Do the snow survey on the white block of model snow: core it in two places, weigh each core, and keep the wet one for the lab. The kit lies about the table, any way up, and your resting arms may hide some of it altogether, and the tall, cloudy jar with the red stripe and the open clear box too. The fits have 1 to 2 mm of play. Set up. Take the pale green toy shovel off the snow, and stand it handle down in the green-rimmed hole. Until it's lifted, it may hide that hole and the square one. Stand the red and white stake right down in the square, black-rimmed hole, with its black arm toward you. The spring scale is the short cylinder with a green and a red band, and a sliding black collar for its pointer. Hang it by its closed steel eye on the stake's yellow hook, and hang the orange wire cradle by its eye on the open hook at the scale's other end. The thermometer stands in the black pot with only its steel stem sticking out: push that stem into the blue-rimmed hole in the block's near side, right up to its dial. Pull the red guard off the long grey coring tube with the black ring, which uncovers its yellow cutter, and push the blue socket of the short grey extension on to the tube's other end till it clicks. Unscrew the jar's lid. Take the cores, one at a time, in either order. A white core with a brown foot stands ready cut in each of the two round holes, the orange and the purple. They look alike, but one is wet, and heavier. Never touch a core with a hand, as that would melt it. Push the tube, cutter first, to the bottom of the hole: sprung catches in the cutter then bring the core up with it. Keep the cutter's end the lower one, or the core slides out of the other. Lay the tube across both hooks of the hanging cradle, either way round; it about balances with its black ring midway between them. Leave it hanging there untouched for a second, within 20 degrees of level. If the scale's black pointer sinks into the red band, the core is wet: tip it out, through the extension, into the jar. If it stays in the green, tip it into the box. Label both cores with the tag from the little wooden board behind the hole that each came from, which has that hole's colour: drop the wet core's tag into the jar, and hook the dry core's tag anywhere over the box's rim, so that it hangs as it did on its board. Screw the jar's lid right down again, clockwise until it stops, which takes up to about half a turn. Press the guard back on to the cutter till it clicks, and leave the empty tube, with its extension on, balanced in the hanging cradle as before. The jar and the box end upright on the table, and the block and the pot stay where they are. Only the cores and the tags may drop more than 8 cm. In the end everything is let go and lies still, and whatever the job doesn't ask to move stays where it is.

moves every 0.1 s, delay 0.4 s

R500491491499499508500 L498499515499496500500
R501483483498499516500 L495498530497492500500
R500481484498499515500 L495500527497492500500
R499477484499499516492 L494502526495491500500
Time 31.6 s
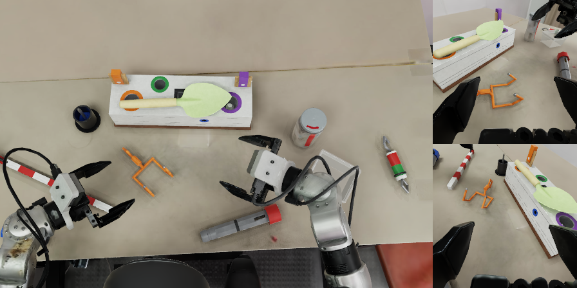C573 R505698306417539541539487591085e554689243 L456699296581526553557488419086e416691227

R499475481498498519492 L494501531495490499500
R500481484498498516495 L496500526496493499500
R500479485498498516494 L495502527495492499500
R500478483497499518494 L494502531495491500500
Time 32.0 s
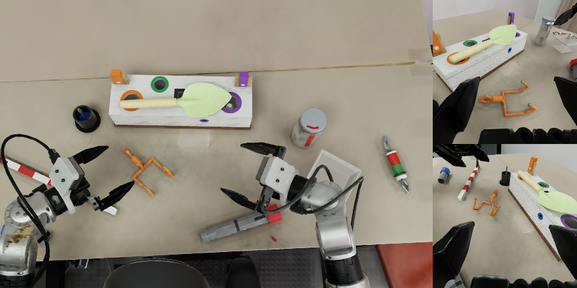C573 R506694301413527540541496591082e553690238 L455698305576528559564487424086e416691234

R499482486497499515500 L496500525497492500500
R499482488496499516494 L495503526496492500500
R499481487494499518494 L494501532496490500500
R499485489494499515500 L494499527497492500500
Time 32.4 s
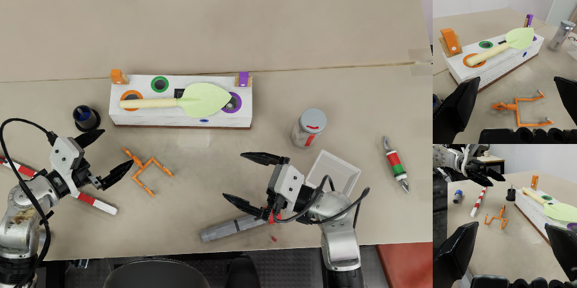C573 R506689296409513539540506591074e552692234 L453697315571529565570485430086e417691240

R499485491493500516494 L496503512497496500500
R499484492492500518494 L498502502
R498483492489501521491
R498484494488501521493 L500497501
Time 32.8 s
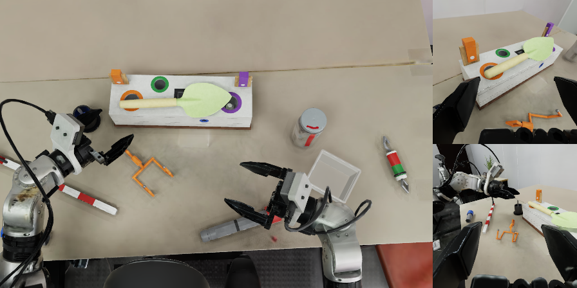C573 R506683292408497539538518591067e550693230 L452696325564531570577482438086e419691249

R497487498486501520489 L500497501
R497490502484501520492 L500497501
R496494507483502518489 L500497502
R496497511482503517492 L500497501
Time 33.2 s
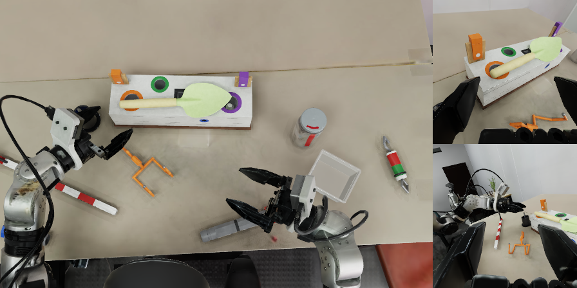C573 R506678290412481543534537586056e548695227 L451698326562533571578480441086e419691250

R496502517481504515488 L500497501
R496506520479505514491 L500496501
R496512525478506511488 L500496501
R496516528478506509492 L500497501
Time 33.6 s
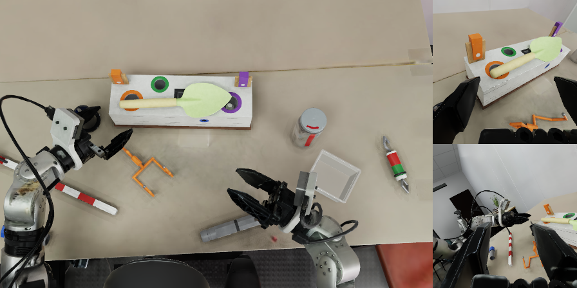C573 R506675293418472551529556577044e545697226 L451698326562533571578480441086e419691250

R496521531479507506492 L500497501
R496525531479508505500 L500496501
R496519521485506503500 L500496501
R497520521486507502500 L500496501
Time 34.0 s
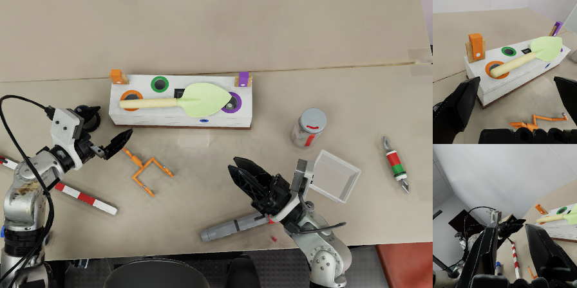C573 R506678301427475564526576559029e541699229 L451698326562533571578480441086e419691250

R498523524486508500500 L500497501
R497517518490505500500 L500497501
R498518516491505499500 L500497501
R498520518491507498500 L500496501
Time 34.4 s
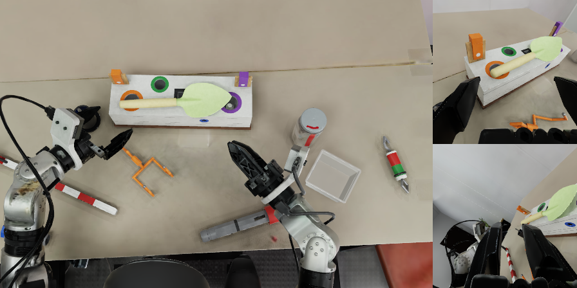C573 R506685311436488576529588539023e538701234 L451698326562533571578480441086e419691250

R497515514493505499500 L501497501
R497515512493504498500 L500497501
R497515511494504498500 L500497501
R497515512494505498500 L500497501
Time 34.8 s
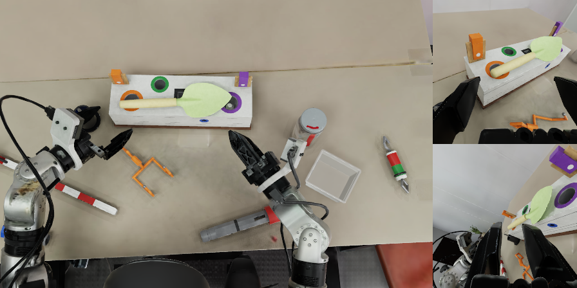C573 R507693320445499583533592523023e536702238 L451698326562533571578480441086e419691250

R496510507496503499500 L500498501
R495507506497502499500 L500498501
R495506506498501499500
R494506506498501499500
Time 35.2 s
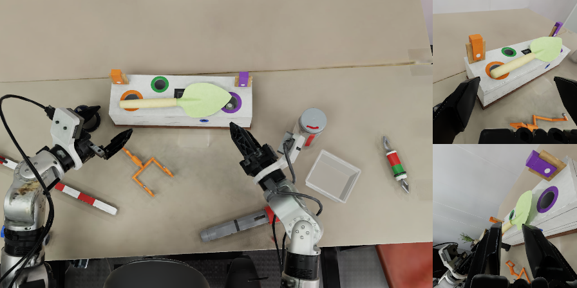C573 R507698324450507586536592514023e533702240 L451698326562532571578480441086e419691250

R495506505498501498500
R494505504498501499500
R494505505498501499500
R494505505498500499500
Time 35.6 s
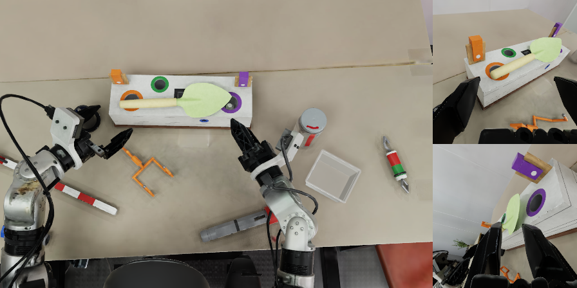C573 R508701326455511588538592508023e532702241 L451697327563532571578480440086e419691251

R494502503
R493500500
R493498499
R493498499
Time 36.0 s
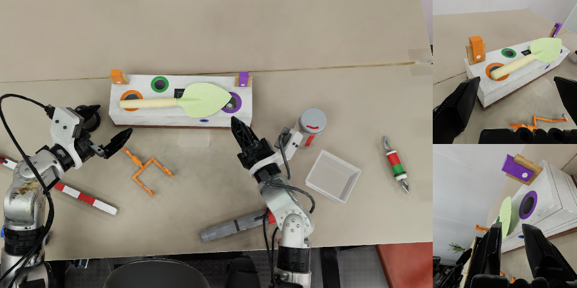C573 R508703328458515590540592504023e531702242 L451697327563532571578480440086e419691251

R493498499
R493498499
R493498499
R493497499
R494497499
R496497500
R496497500
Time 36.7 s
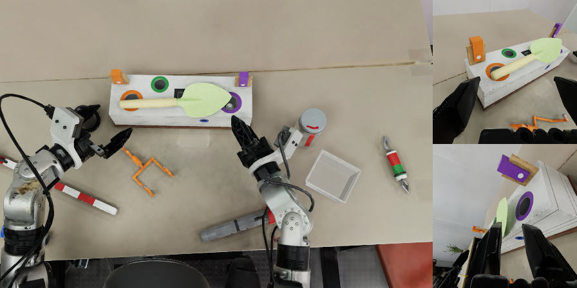C573 R508704329459516590540592502023e531702243 L451697327562532571578481440086e419691251

R497497500
R497498499
R497498499
R497498500
R497498500
R497499499
R497499499
R497499500
R498499499
R498499499
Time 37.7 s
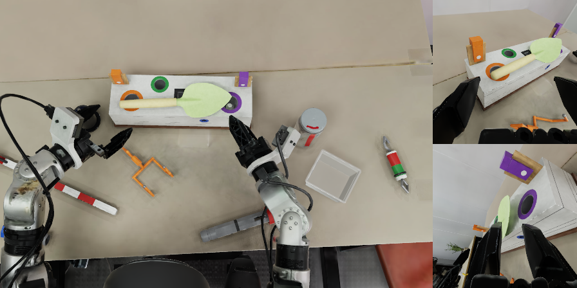C573 R507704329458516589540591503023e530702244 L451697327562532571578481440086e419691251

R498498500
R493500508499499502500
R489502517499498503500
R487505521498497503500
R488508520498497502500
R489507516
R491505513
R494503507
R496502503
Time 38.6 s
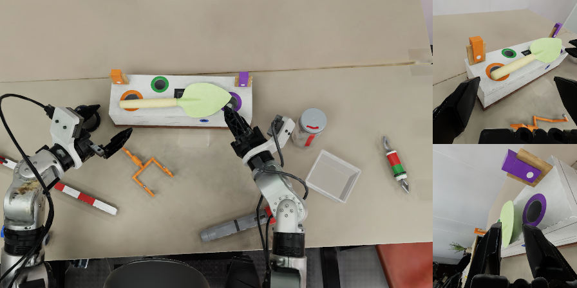C573 R504704334455515588538593503023e529701249 L451697327562532571578481440086e419691251

R497502500499499499478
R497502500499499499478
R497499500500499500490
R497500500
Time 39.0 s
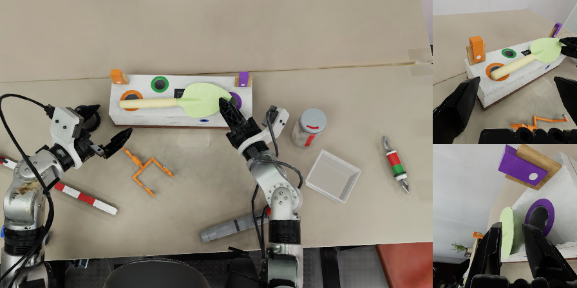C573 R502705339454514588536593503022e528699253 L451697327562532571578481440086e419691251

R497499500
R497499500
R497491500
R497484500
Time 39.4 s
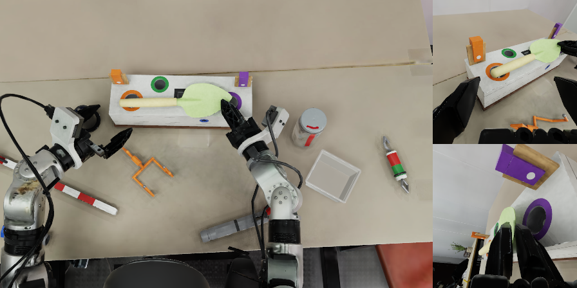C573 R502706339455515588537593503005e528699253 L451697327562532571578481440086e419691251

R497476499
R497471500
R497476500
R497486500
R497492500
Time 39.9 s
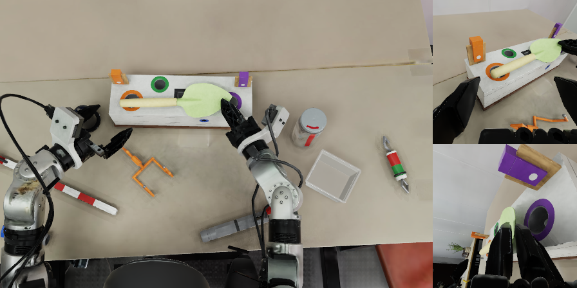C573 R502704338455518588538592501005e528699254 L451697327562532571578481440086e419691251

R497493501
R497493500
R497493500
R497494500
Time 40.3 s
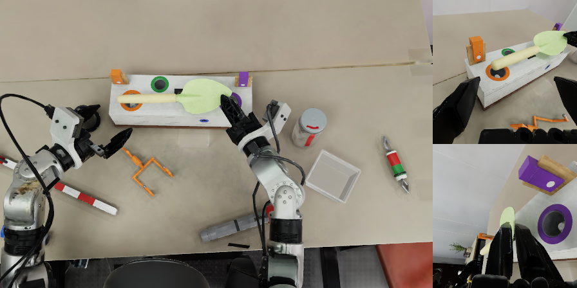C573 R502699338455518588538592501005e528699254 L451697327562532571578481440086e419691251

R497494500
R497494500
R497494500
R498494500
R498494500
R498494500
R498495501
R498495501
R498495501
R498496500
R498496500
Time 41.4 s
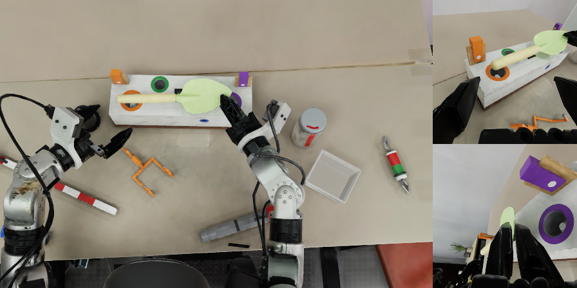C573 R502699338455517587538593501005e528699254 L451697327562532571578481440086e419691251

R498496500
R498496500
R498496500
R499497500
R499498500
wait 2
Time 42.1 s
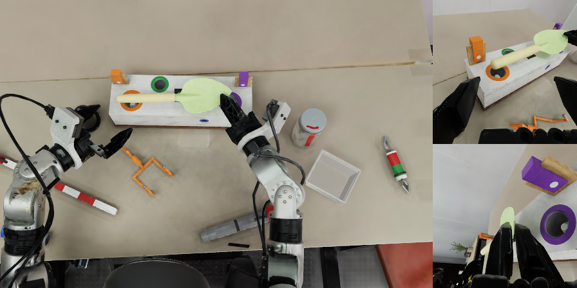C573 R502699339455517588538593502005e528699254 L451697327562532571578481440086e419691251

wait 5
R499490501507498496496 L497500506501501498500
R499481502513496493496 L493501512501502495500
R500475503518496489496 L490502516501503494500
R500475504519496488496 L489504515500503494500
R500474504519495487496 L490504514500503494500
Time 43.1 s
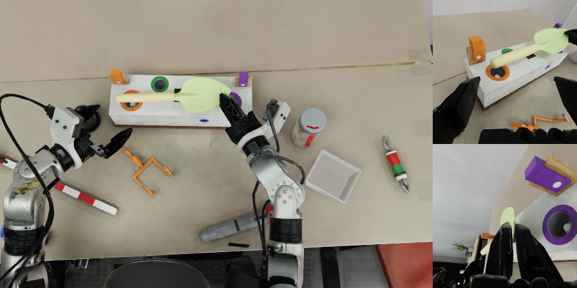C573 R502697338453514587537593505005e529698255 L451697327563531571577480440086e419690252

R500474505518495487496 L491504513500503494500
R501475506517496486496 L492503513500503495500
R501475507516496486496 L493504512499503495500
R501474508516497485496 L496504507499502496500
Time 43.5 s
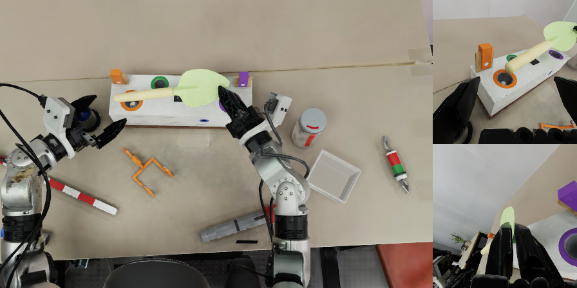C573 R501687340448501586547584528005e532696257 L448697333568526569574476437086e420688256

R501474508516496485496 L499505502
R501475509515497484496 L502503499
R501475510514497483496 L503501500
R500475510513497482496 L503501500
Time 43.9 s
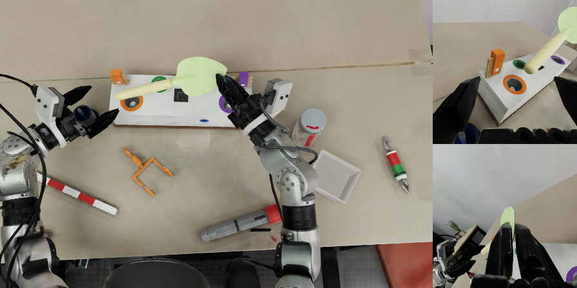C573 R500678341442493581555569546005e535692261 L445697337571522567571472435086e421686260

R500475510512498482496 L503501500
R499477510511498482496 L503500500
R498478510511498481496 L503500500
R497480511510498480496 L503499500
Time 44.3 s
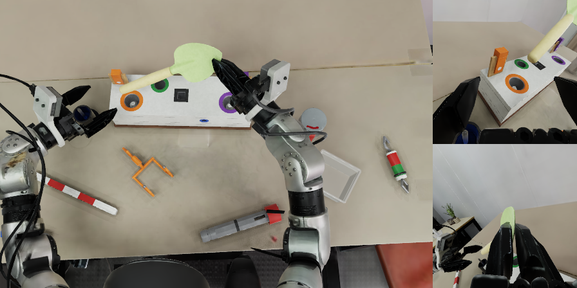C573 R498668343435489575563548562005e538686267 L444698337571521567570471435086e422685261

R496480511509499480496 L502499500
R494482510508499480496 L502499500
R493484510507500479496 L502499500
R491487510505500478496 L502499500
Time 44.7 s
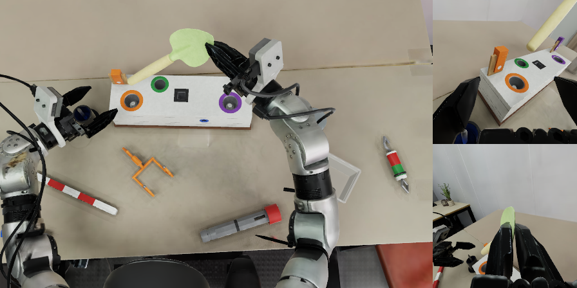C573 R495658346428493569566523571005e539676273 L445698337571522567570471435086e422686261

R490489509505501478496 L502499500
R487493508503501478496 L502499500
R485495507503501478496 L502499500
R480498505501501478496 L502499500
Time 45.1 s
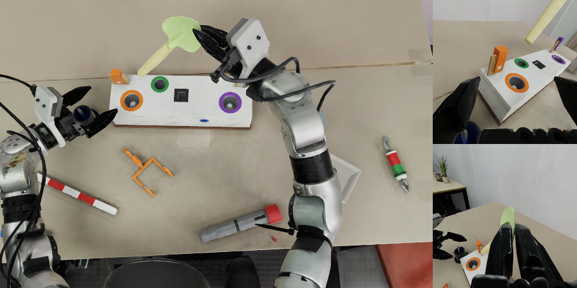C573 R490650347424504564565499576005e537665277 L445698337571522567570471435086e422686261

R478501504501502477496 L501498500
R479505503500503480496
R484507503500503483496
R489507503499503487496
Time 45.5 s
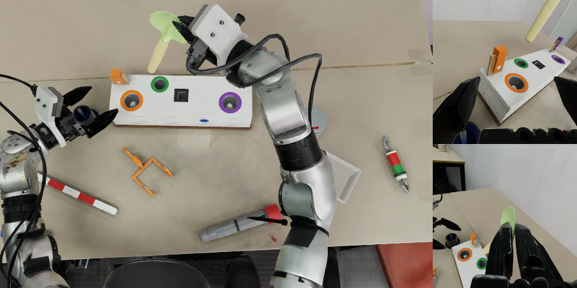C573 R482646348424521562558478578005e532654280 L445698337571522567570471435086e422686261

R492504503500504490496
R499502504500504495496
R503503505501504497496
R504503506501503498496
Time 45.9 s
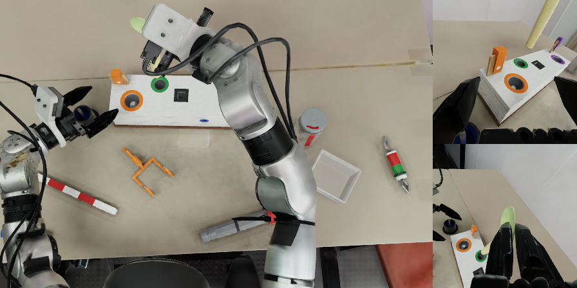C573 R471648346431539560549464580005e523647281 L445698337571521567570471435086e422686261

R503505505502503498496
R502506504501503499496
R503504504502503499496
R503503505501503499496
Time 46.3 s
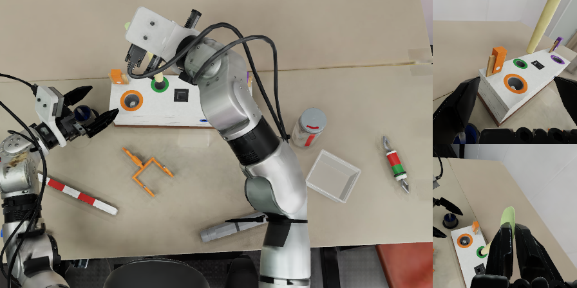C573 R469650346433543561548463579005e520645281 L445698337572521567570471434086e422686261

R503502505
R504500505501503500496
R506498505502503500496
R505497505502503501496
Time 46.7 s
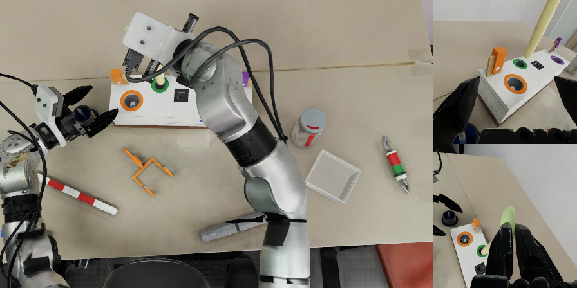C573 R468653346434545560547462580005e519647282 L445698337572521567570471434086e422686261

R506496505502503501496
R506496506502503501496
R506495506501503501496
R506495506501503501496
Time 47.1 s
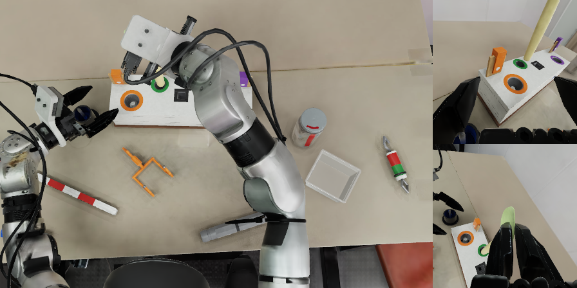C573 R468654346435546560546461580005e519647282 L445698337572521567570471434086e422686261

R506495505501503501496
R504494504502502501496
R504494504502502501496
R505495505502503501496
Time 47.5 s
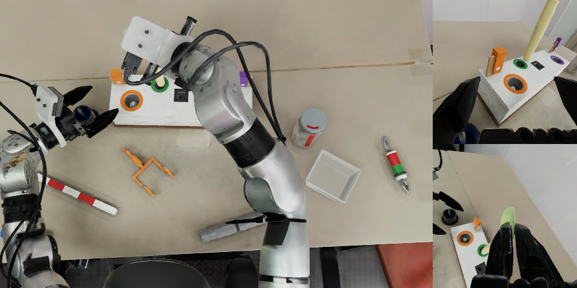C573 R468654346435546560547461580005e519647282 L445698337572521567570471434086e422686261

R505495505502503501496
R505495505502503501496
R506495506501503501496
R506495506501503501496
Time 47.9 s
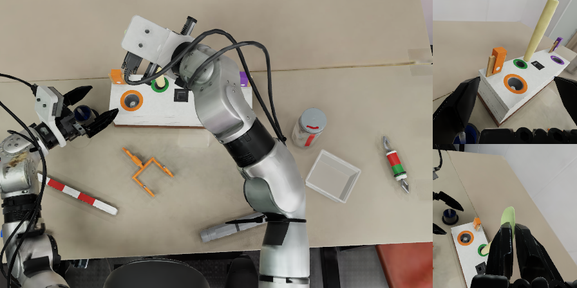C573 R468654346435546560546461580005e519647282 L445698337572521567570471434086e422686261

R506498505502503502496
R504499503504502503496
R504500503504502504496
R505499503504502504496
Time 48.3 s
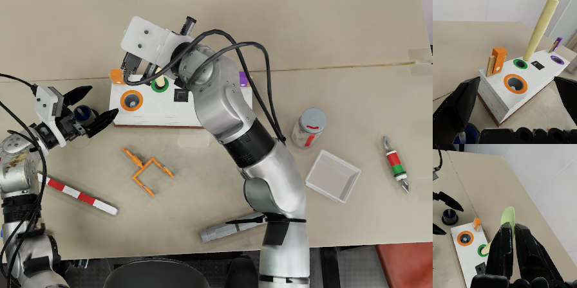C573 R468654346435546560547461580005e520648282 L445698337572521567570471434086e422686261

R504495504503502503496
R504493504503502503496
R505492505502503502496
R504492504502502502496
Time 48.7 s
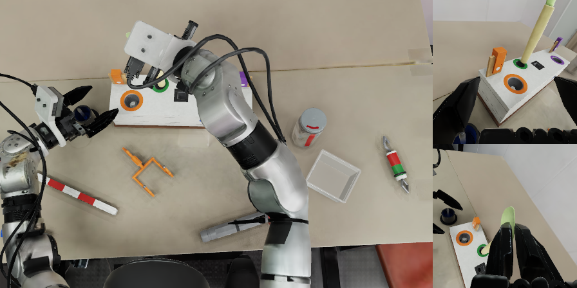C573 R468657346434544561547461579005e521650282 L445698337572521567570471434086e422686261

R505493505501503502496
R505493505501503502496
R505493505501503502496
R505493505502502502496
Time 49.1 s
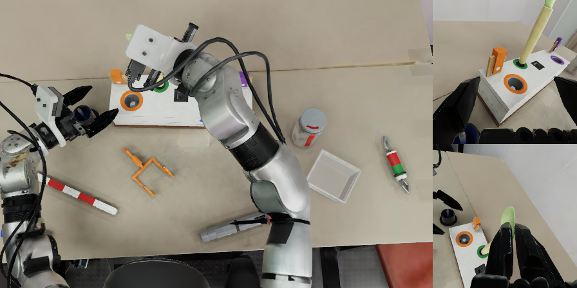C573 R468657345434543561547460579005e522652282 L445698337572521567570471434086e422686261

R505493505502502502496
R504494504502502501496
R504495504
R504495504
R504495504
R503496503
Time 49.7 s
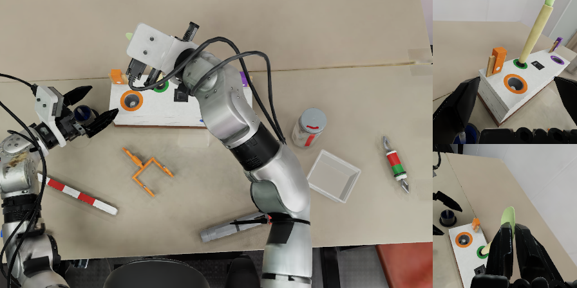C573 R468657346433542562548460578005e522652282 L445698337572521567570471434086e422686261

R503496503
R503496503
R503497502
R503497502
R502497502
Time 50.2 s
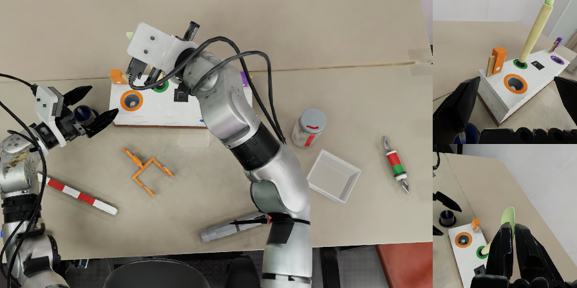C573 R469656346434542562549461578005e522651282 L445698337572521567570471434086e422686261

R503497503
R503497503
R503497503
R502497502
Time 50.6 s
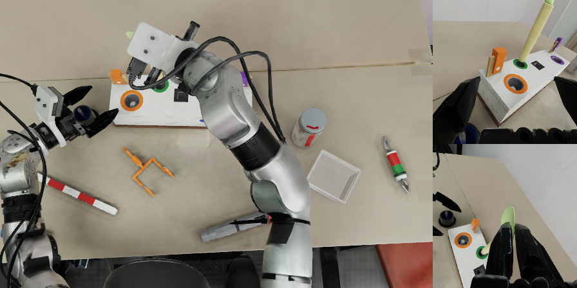C573 R469656346434541562548460578005e522651282 L445698337572521567570471434086e422686261

R502497502
R501498502
R501498501
R501498501
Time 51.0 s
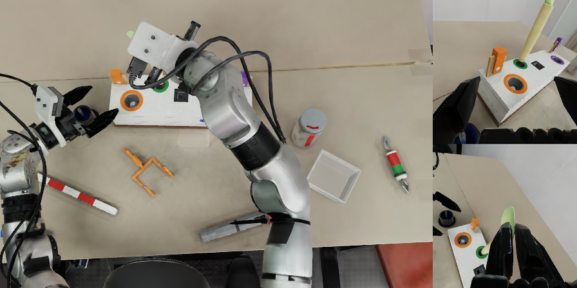C573 R469656346434542563549461578005e522651282 L445698337572521567570471434086e422686261

R501498501
R502498502
R502498502
R502498502
R501498501
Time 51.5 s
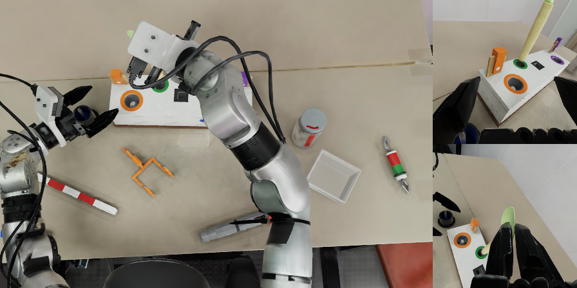C573 R469656346434541563549460578005e522651282 L445698337572521567570471434086e422686261

R501498501
hold
hold
hold
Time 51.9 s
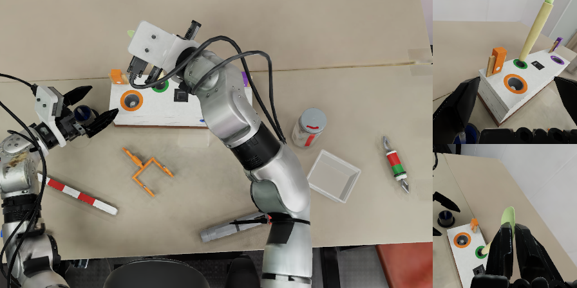C573 R469656346434541563549460577005e522651282 L445698337572521567570471434086e422686261

R498500499
R496501497
R495503496499500499496
R496504496
R498504498
R499502499
R499502499
R499502499
